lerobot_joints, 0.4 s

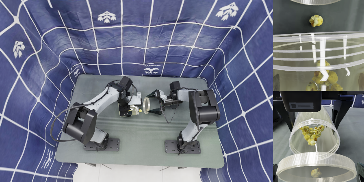R joints 8 97 40 -26 -76 -84, 226 -35 96, -10 97 -24, 99 11 2, 94. L joints -27 79 49 -51 13 55, 205 87 75, 4 -27 -96, -99 -14 0, 94. Camera -189 41 947, 51 0 -86, 3 -100 1
{"right_j1.pos": 7.7, "right_j2.pos": 96.9, "right_j3.pos": 40.0, "right_j4.pos": -25.8, "right_j5.pos": -76.2, "right_j6.pos": -83.9, "right_grip.pos": 95, "left_j1.pos": -26.6, "left_j2.pos": 78.8, "left_j3.pos": 48.9, "left_j4.pos": -51.1, "left_j5.pos": 12.8, "left_j6.pos": 54.7, "left_grip.pos": 96}

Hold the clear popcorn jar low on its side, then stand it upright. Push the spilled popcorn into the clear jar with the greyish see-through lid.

{"right_j1.pos": 7.7, "right_j2.pos": 97.7, "right_j3.pos": 40.5, "right_j4.pos": -27.3, "right_j5.pos": -76.5, "right_j6.pos": -83.8, "right_grip.pos": 85, "left_j1.pos": -27.0, "left_j2.pos": 79.3, "left_j3.pos": 48.9, "left_j4.pos": -51.1, "left_j5.pos": 12.4, "left_j6.pos": 54.0, "left_grip.pos": 85}
